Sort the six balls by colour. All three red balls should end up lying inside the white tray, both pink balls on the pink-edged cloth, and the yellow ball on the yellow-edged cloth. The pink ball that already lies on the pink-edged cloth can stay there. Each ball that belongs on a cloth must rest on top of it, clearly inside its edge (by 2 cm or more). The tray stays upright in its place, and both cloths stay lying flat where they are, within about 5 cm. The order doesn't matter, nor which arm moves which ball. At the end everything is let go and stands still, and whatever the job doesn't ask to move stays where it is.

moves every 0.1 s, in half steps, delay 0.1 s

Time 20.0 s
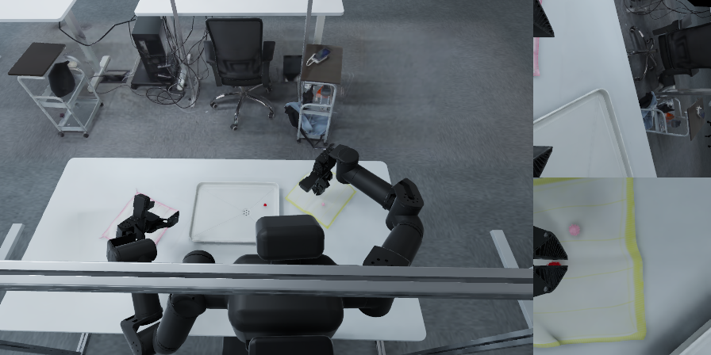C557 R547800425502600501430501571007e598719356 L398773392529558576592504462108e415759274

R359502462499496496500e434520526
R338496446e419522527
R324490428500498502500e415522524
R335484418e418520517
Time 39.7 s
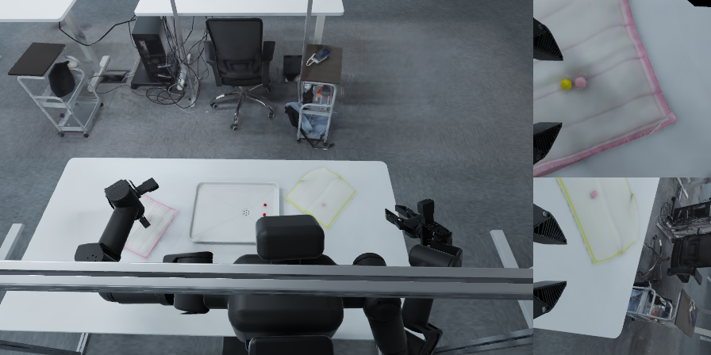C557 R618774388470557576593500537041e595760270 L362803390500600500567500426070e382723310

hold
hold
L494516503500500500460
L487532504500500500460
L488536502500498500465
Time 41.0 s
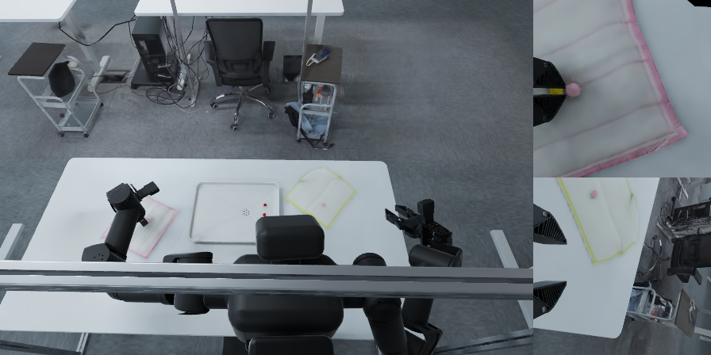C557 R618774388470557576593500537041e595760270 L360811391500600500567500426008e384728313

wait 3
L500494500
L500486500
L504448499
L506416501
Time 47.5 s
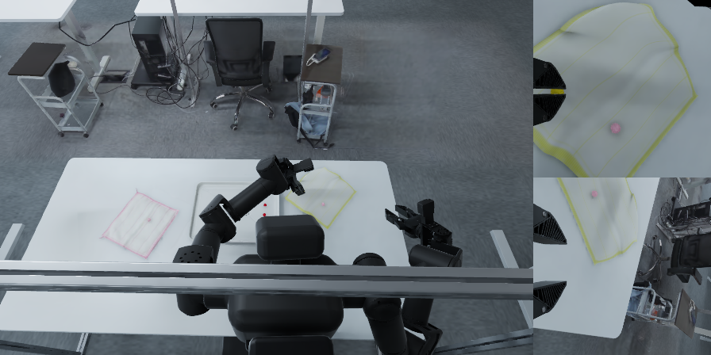C557 R618774388470557576593500537041e595760270 L536804425547588506512500401007e457740356

L515516505
L509514506502502498500
L509510504
L507510503
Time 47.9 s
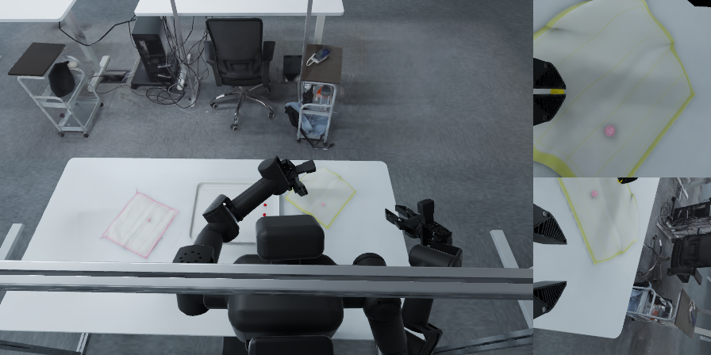C557 R618774388470557576593500537041e595760270 L539807425549587505510500401007e459740357

L503504504
L503502506
L505506503
L503510504
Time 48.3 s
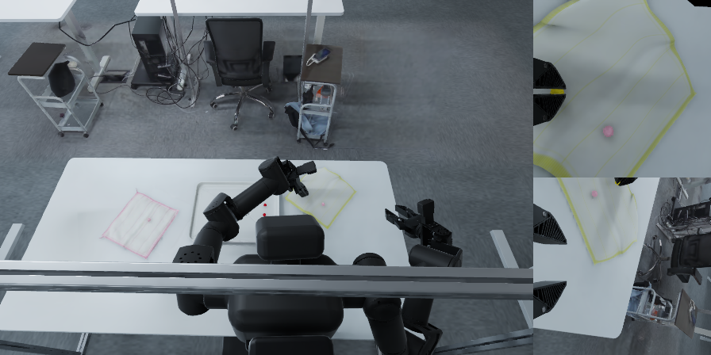C557 R618774388470557576593500537041e595760270 L540809426549587505510500401007e459738357

L503508504
L499502504502502500518
L499498504502502500518
L497498505500500500514
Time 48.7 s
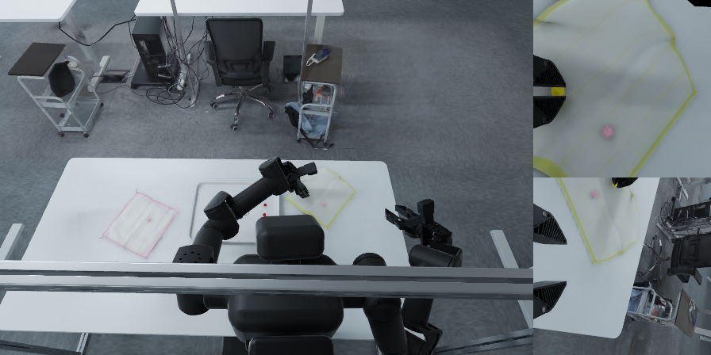C557 R618774388470557576593500537041e595760270 L540810426549587505509501400021e459737358

L499498504500500500505
hold
hold
hold
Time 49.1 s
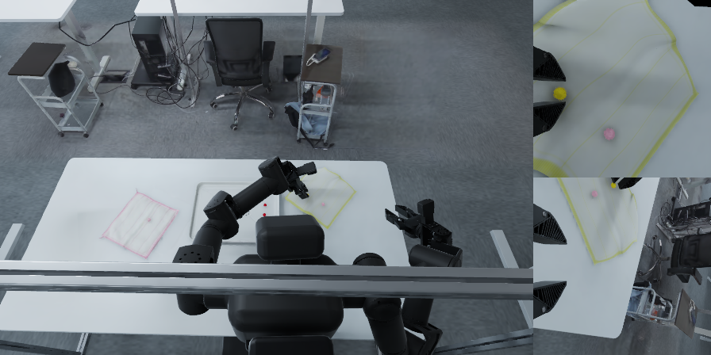C557 R618774388470557576593500537041e595760270 L540810426549587505509501400025e459738358

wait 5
L523472484501498494500
L547444469501496486500
L556454463503498483516
L545480469501496486516
L530496474500496490512
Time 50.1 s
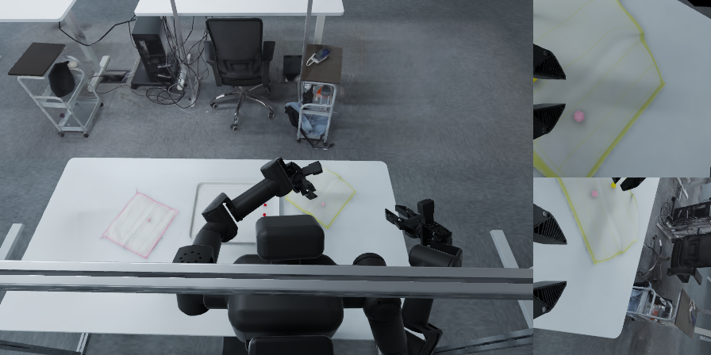C557 R618774388470557576593500537041e595760270 L550801420557582508512501401037e458740356

L527500479501498492505e491506496
L525504481501498492500e490502500
L514506489503498493500
L513504492
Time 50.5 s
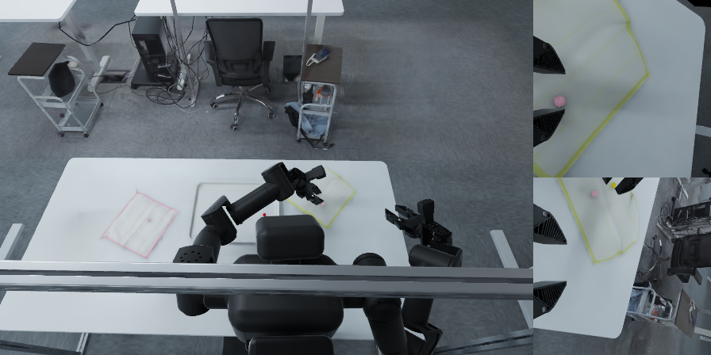C557 R618774388470557576593500537041e595760270 L555801416562578509513501401041e457742355

L510504490499500496500
L507500495
L506504497
L508506497e495492507
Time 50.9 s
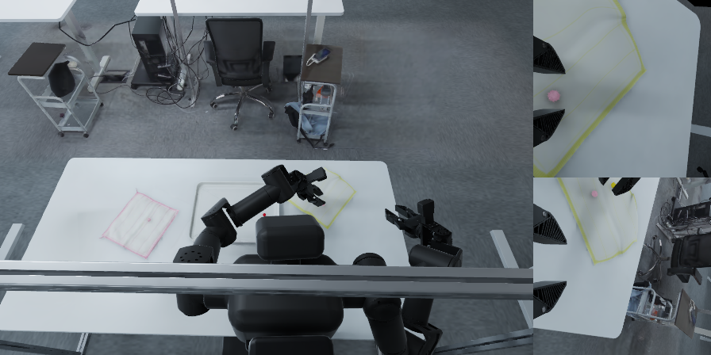C557 R618774388470557576593500537041e595760270 L557802415563577509513500401041e457743354

L507508495e494490509
L500510500
L500510500
L500506500
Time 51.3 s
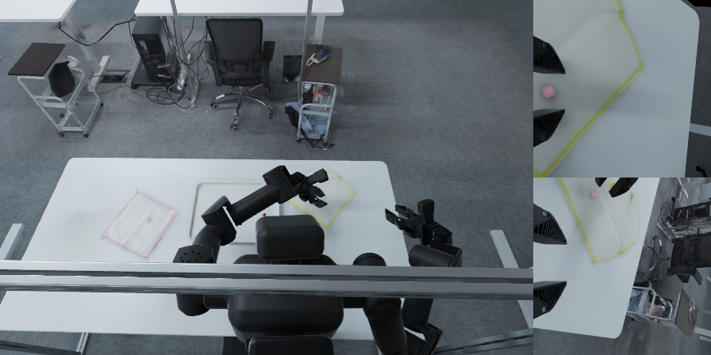C557 R618774388470557576593500537041e595760270 L558803414564577509513500401041e457742355

L502504500
L500504500
hold
hold
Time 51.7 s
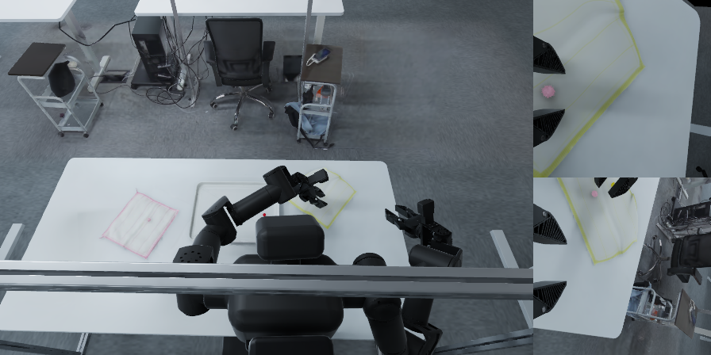C557 R618774388470557576593500537041e595760270 L559803414564577509513500401041e457743354

hold
L502522500500498500484
L504540499500498500484
L502540498500500500488
L500526500
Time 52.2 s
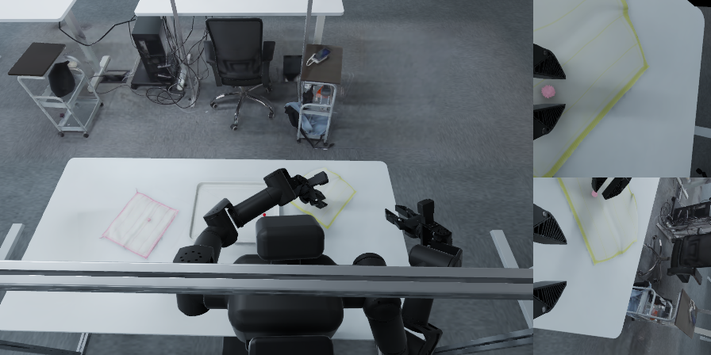C557 R618774388470557576593500537041e595760270 L559809414564576509513501401027e458743354

L500510502500500502482e501492506
L500504500500500502483e499492508
L497500505500500502487
L496500503
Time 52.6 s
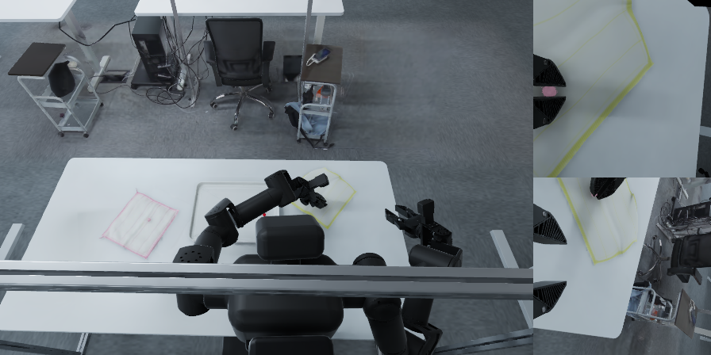C557 R618774388470557576593500537041e595760270 L560810414563577509513501401010e459743354

L496500503
hold
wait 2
L498492500
L500484500
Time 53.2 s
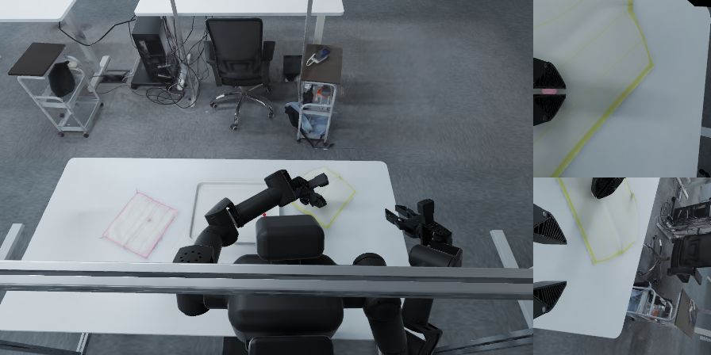C557 R618774388470557576593500537041e595760270 L559810414563577509514500401008e457743354

L477452498
L455424496
L466444504
L494476503
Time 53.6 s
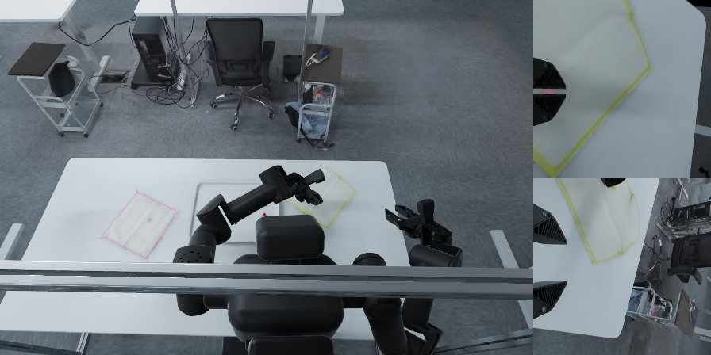C557 R618774388470557576593500537041e595760270 L553800414563577509514501401008e452742356

hold
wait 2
L473488495500498500500
L448478491498494502500
L432478494499492504500
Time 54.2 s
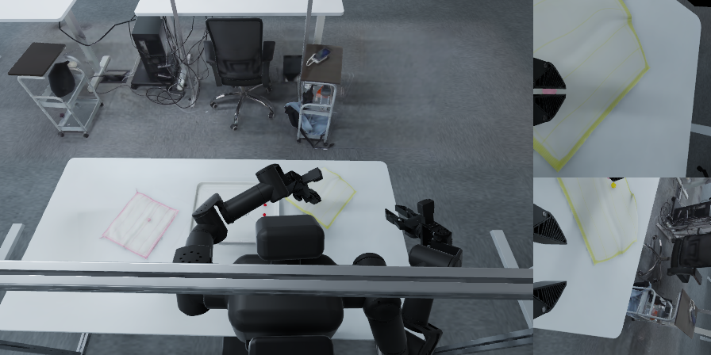C557 R618774388470557576593500537041e595760270 L548798412562578509516500401008e446742355

L435478491499494504500
L431484492499494504500
L431486492499492504500
L430490492499492504500
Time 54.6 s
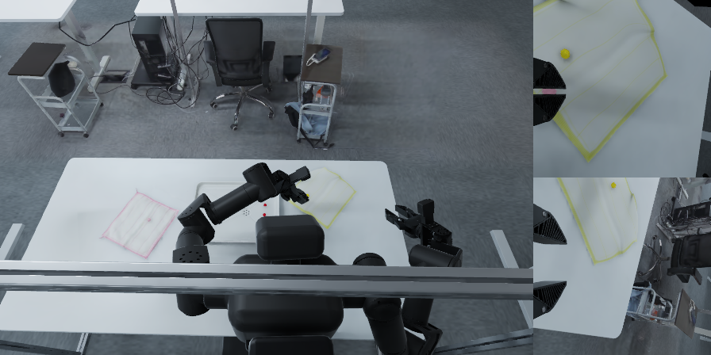C557 R618774388470557576593500537041e595760270 L534794410559580511520499402008e436741354

L431490492499494504500
L430492492497494505500
L431492490497492505500
L429494490499492504500
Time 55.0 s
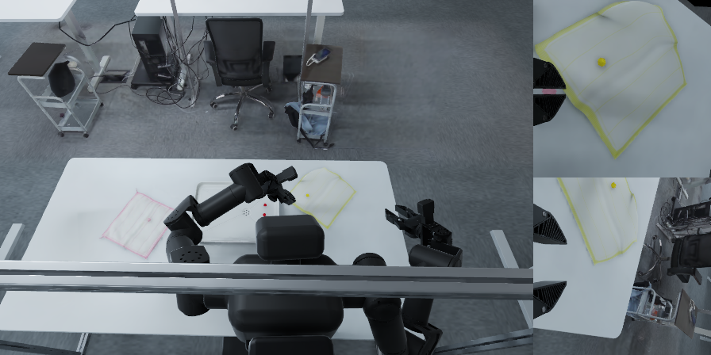C557 R618774388470557576593500537041e595760270 L519793408555583512525497403008e425741350

L431494490499494504500
L429496490499492504500
L429496490499492504500
L429498490497492507500
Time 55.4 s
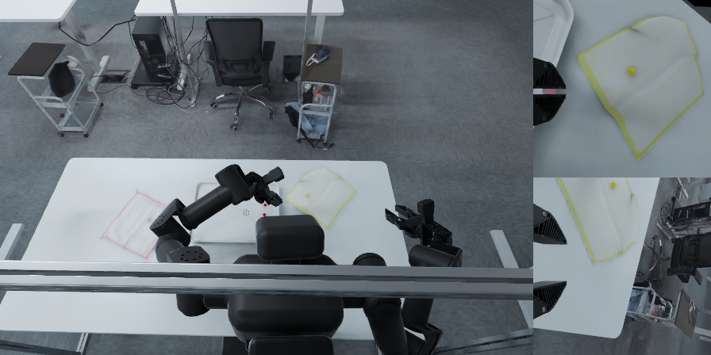C557 R618774388470557576593500537041e595760270 L505792405552584514530497405008e416739346

L429496490497494507500
L431496490499494504500
L427498491499492504500
L429500490497492505500
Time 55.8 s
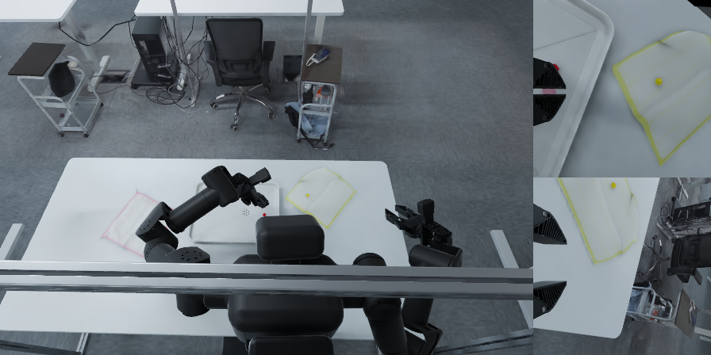C557 R618774388470557576593500537041e595760270 L491791403548587514534497406008e406736341

L429498490497494505500e453472474
L427498491499494504500e452468472
L424498495501492506500
L428500493499494506500
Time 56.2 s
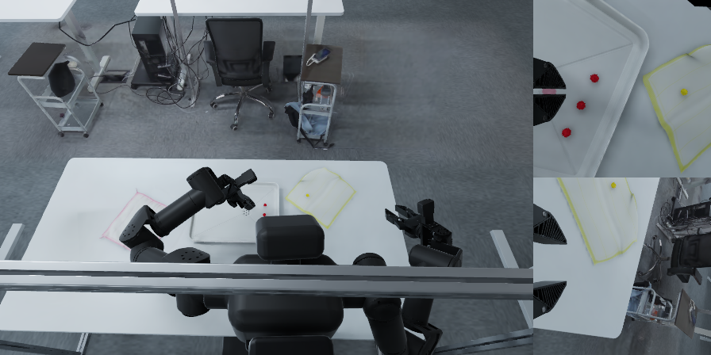C557 R618774388470557576593500537041e595760270 L476791401544588515539496408008e397731335

L429502490499494504500
L429500490498494502500
L429502488498496502500
L427502491499496504500
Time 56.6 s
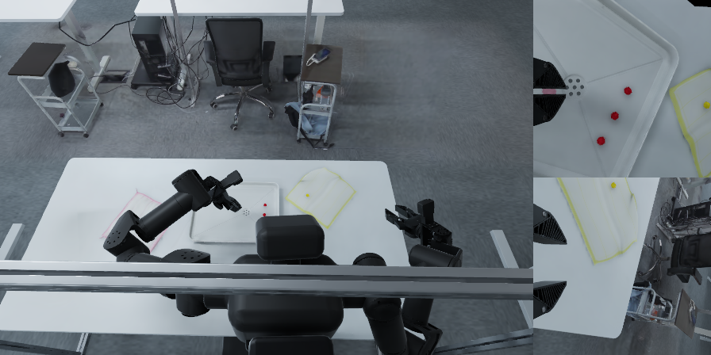C557 R618774388470557576593500537041e595760270 L462791399542590515542496409008e390726328

L429502490499494504500
L431502490499494504500
L429504488497494505500
L427506489497492505500
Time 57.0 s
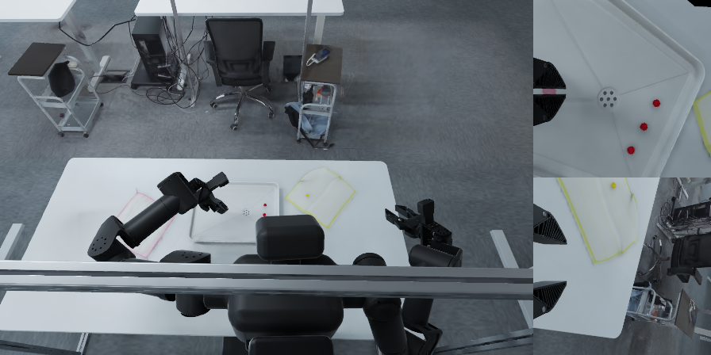C557 R618774388470557576593500537041e595760270 L447791396538591515545496411008e384720320

L425506491497492507500
L425506491497492507500
L425504491499492506500
L425506489499492506500
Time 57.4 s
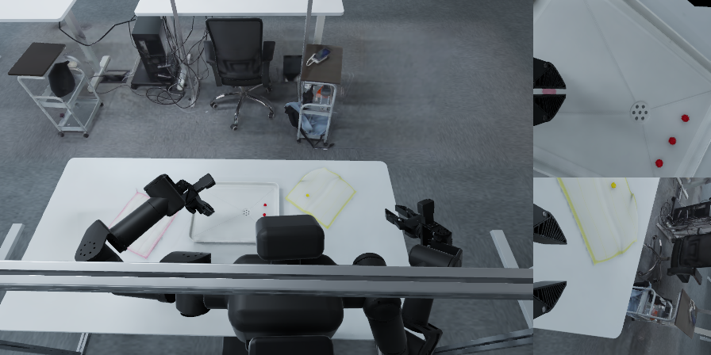C557 R618774388470557576593500537041e595760270 L433792394534593515550496414008e380713314

L425508491497492507500
L425508491497492505500
L425508491497492505500
L425512487497492507500
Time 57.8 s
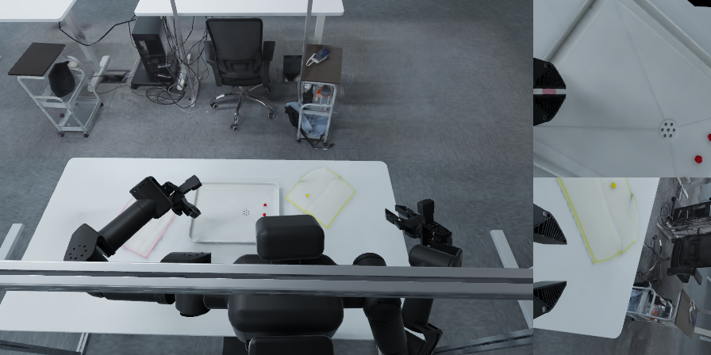C557 R618774388470557576593500537041e595760270 L418793393530594516555496416008e377706309

L426512487497494507500
L425512487497492507500
L425514487497492507500
L426514487497492505500
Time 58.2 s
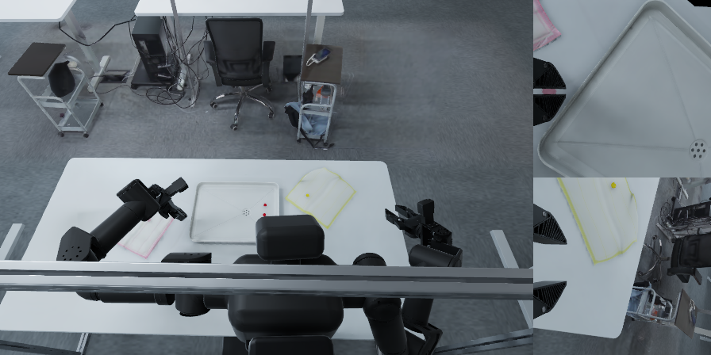C557 R618774388470557576593500537041e595760270 L404795390526595515559497419008e376702306

L425516487497492505500
L423516488497492507500
L425518487497494507500
L426518487497494507500
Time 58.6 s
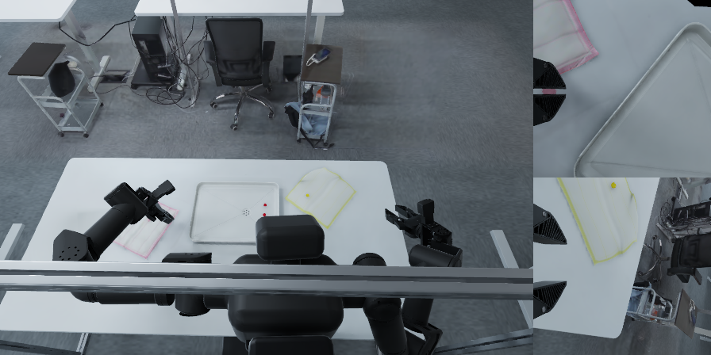C557 R618774388470557576593500537041e595760270 L390798388522596515562498422008e376699304

L426520487497492507500
L426524487497492507500
L431526488497492507500
L458518491496496503500
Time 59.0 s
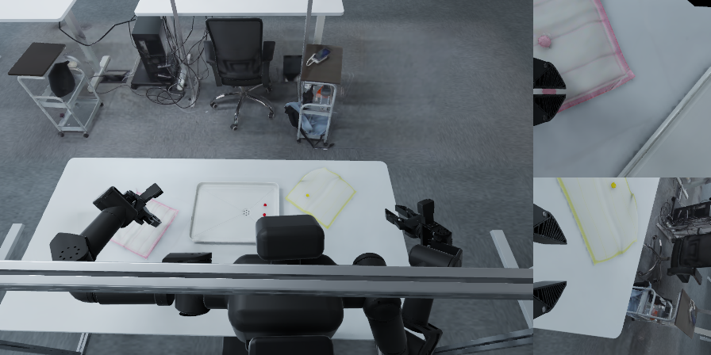C557 R618774388470557576593500537041e595760270 L375802386517598514567499425008e376699304

L470518493498496502500
L467520496499496504500
L466522494
L477520496498496502500
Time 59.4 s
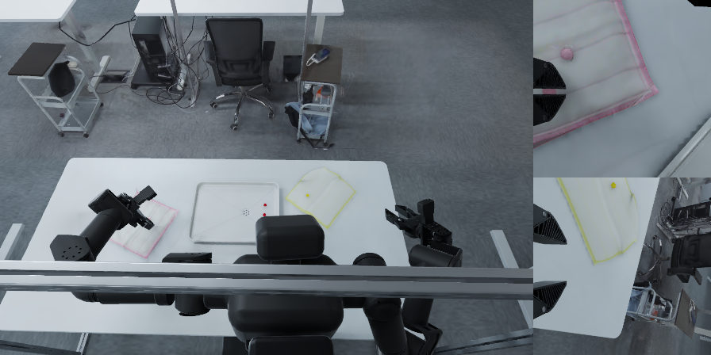C557 R618774388470557576593500537041e595760270 L369805385515598513568500427008e376701304

L481520495
L485518497498496502500
L486514499
L490512500498498502500
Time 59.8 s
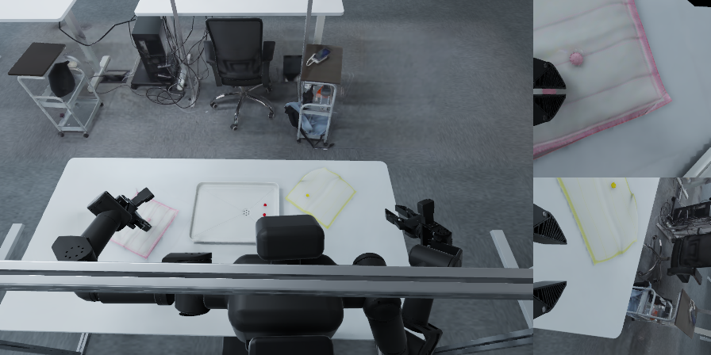C557 R618774388470557576593500537041e595760270 L366808384513598512570500429008e376703305

L494508499
L496508499
L494510499
L494512499
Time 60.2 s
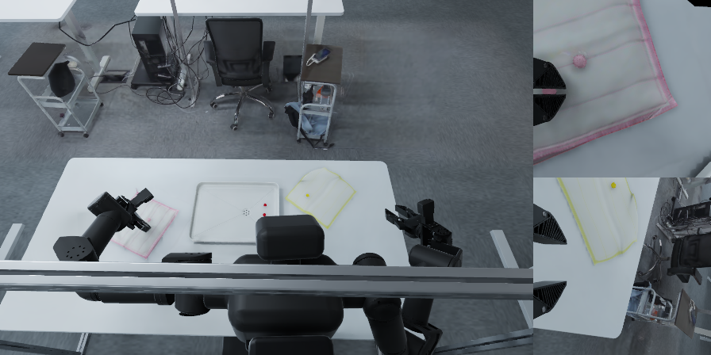C557 R618774388470557576593500537041e595760270 L365810384513598512571500429008e376704306

L496512499
L498506498500500502518
L498504498500500502518
L500502500500500500513
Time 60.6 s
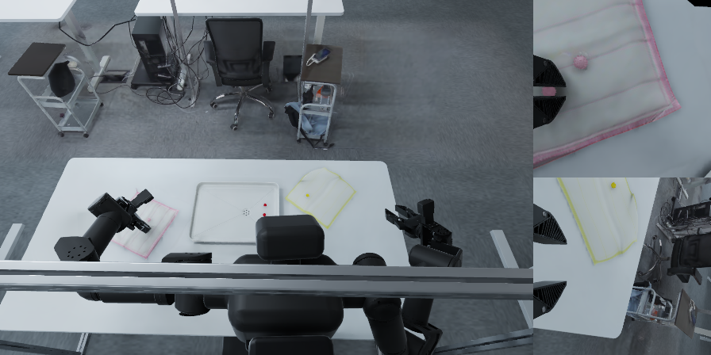C557 R618774388470557576593500537041e595760270 L365811384512598512570500429021e377705306

L498502498500500500505
hold
hold
hold
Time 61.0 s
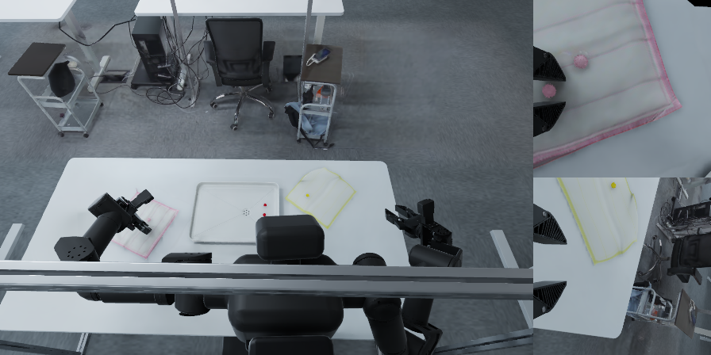C557 R618774388470557576593500537041e595760270 L365811384512598512570500429025e376704305

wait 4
L500480500
L500460500
L498428502500500500516
L496406503502500500516
L494396503502502502512
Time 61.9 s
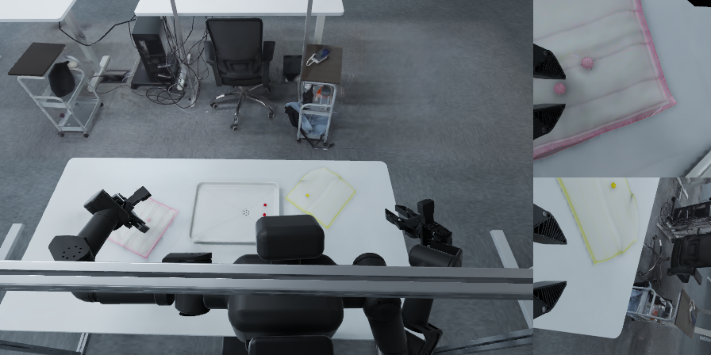C557 R618774388470557576593500537041e595760270 L364799383513598512571499429037e376698303

L496396501
L501438504
L501478506
L504500499
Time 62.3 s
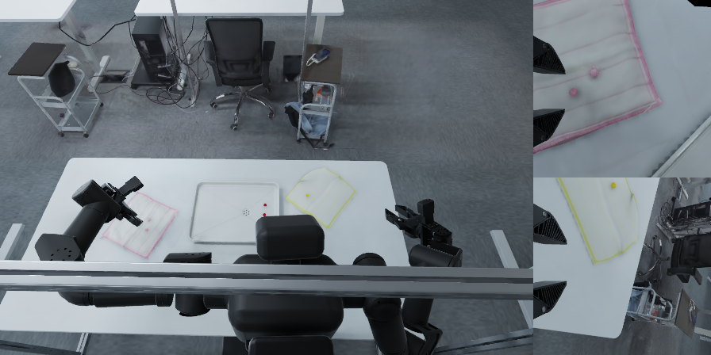C557 R618774388470557576593500537041e595760270 L363786383512599512570501429041e376691300

hold
hold
hold
hold
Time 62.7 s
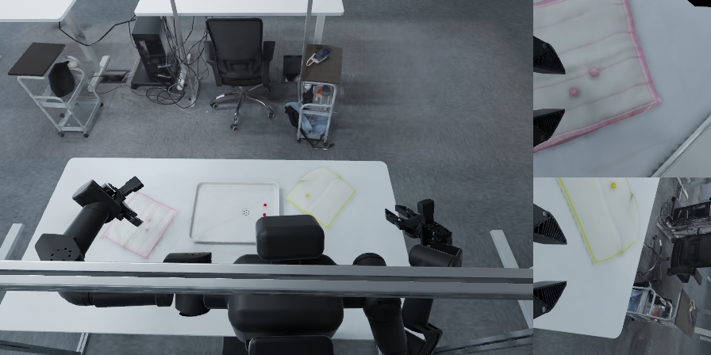C557 R618774388470557576593500537041e595760270 L363786383512599512570500429041e376691300

hold
hold
hold
hold
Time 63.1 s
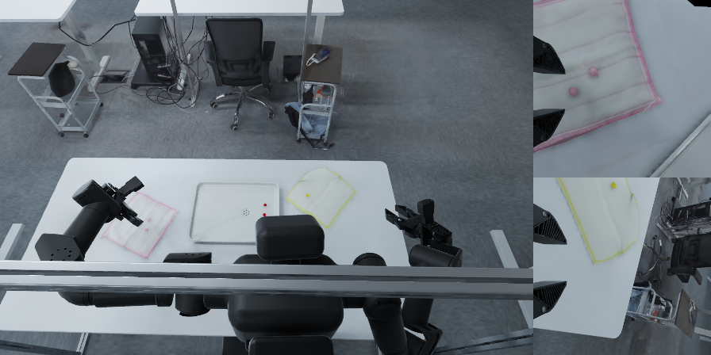C557 R618774388470557576593500537041e595760270 L363786383512599512570500429041e376691300

hold
hold
hold
hold
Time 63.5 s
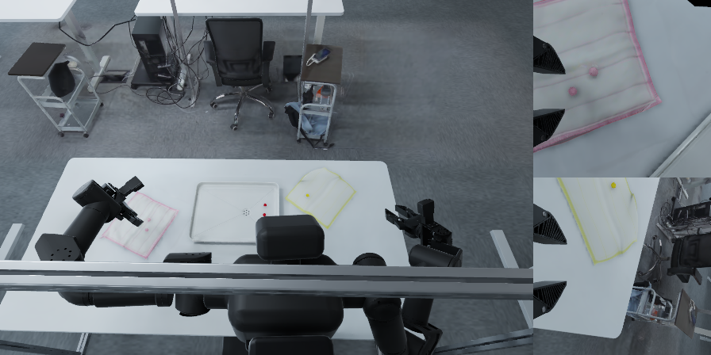C557 R618774388470557576593500537041e595760270 L364786383512599512570500429041e376691300

done
